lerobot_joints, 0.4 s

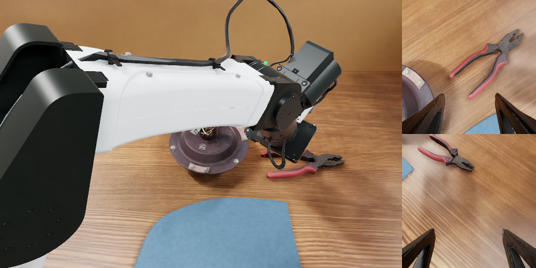R joints -54 94 73 -71 -38 -93, 249 -418 172, 49 38 -79, 61 -79 0, 71. L joints -51 121 96 -33 -10 -12, 355 -144 123, 45 -31 -84, -59 -81 -2, 53. Camera 1 -1 531, 67 3 -74, 3 -100 -1
{"right_j1.pos": -54.4, "right_j2.pos": 94.2, "right_j3.pos": 73.5, "right_j4.pos": -71.3, "right_j5.pos": -38.1, "right_j6.pos": -92.9, "right_grip.pos": 77, "left_j1.pos": -51.0, "left_j2.pos": 120.8, "left_j3.pos": 95.8, "left_j4.pos": -33.2, "left_j5.pos": -9.6, "left_j6.pos": -11.9, "left_grip.pos": 57}

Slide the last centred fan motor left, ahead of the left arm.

{"right_j1.pos": -54.4, "right_j2.pos": 94.2, "right_j3.pos": 73.5, "right_j4.pos": -71.3, "right_j5.pos": -38.1, "right_j6.pos": -92.9, "right_grip.pos": 77, "left_j1.pos": -52.4, "left_j2.pos": 122.0, "left_j3.pos": 103.2, "left_j4.pos": -48.9, "left_j5.pos": -30.1, "left_j6.pos": -48.1, "left_grip.pos": 66}
